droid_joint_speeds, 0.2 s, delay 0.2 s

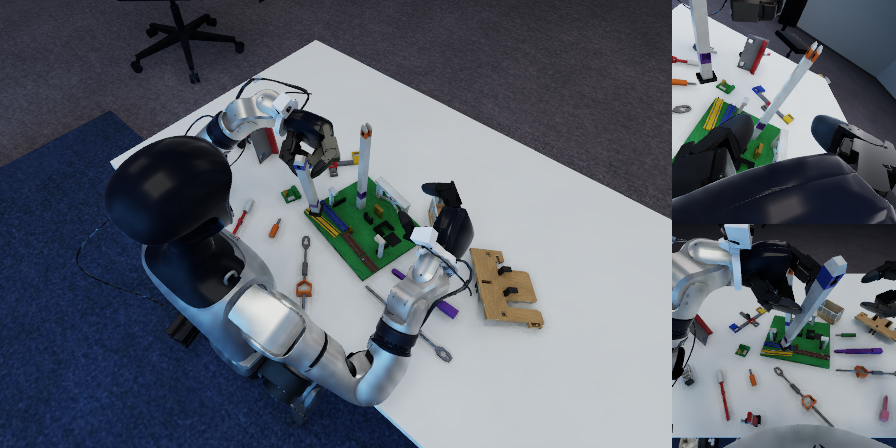R joints -16 -44 -14 -23 21 29 13, 325 -156 227, 26 94 -22, 85 -11 52, 47, tips -15 56 130, -16 112 128, -49 43 59. L joints -61 40 -18 -13 -44 42 -44, 215 -2 275, -77 -55 -32, 53 -83 17, 16, tips 6 70 125, 7 93 131, 46 40 57. Camera -106 -358 794, 43 39 -81, 67 -74 0

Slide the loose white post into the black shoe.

[-0.24, -0.08, 0.73, -0.02, 0.37, -0.13, 0.07, 0.54, 0.000, 0.000, 0.000, 0.000, 0.000, 0.000, 0.000, 0.000, 0.000, 0.00, 0.00, 0.00, 0.00, 0.00, 0.00, 0.00, 1.00, 0.000, 0.000, 0.000, 0.000, 0.000, 0.000, 0.000, 0.000, 0.000]
